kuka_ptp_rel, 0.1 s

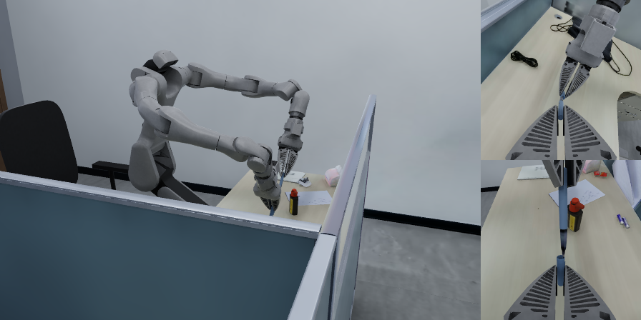R joints 6 -53 -94 -71 37 -10 65, 562 -171 102, -1 56 -83, 100 -7 -5, 12. L joints -7 21 71 -67 -39 59 -59, 579 -76 215, -4 -59 -80, -92 -30 26, 10. Camera 972 -1663 869, -32 88 -34, 94 35 0

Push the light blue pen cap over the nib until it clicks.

R: PTP_REL {A1 0.83, A2 0.02, A3 0.25, A4 -1.17, A5 1.03, A6 -0.84, A7 -0.06}
R: GRIP(0.0)
L: PTP_REL {A1 -0.08, A2 -0.12, A3 0.27, A4 0.27, A5 0.03, A6 -0.14, A7 -0.17}
L: GRIP(0.0)
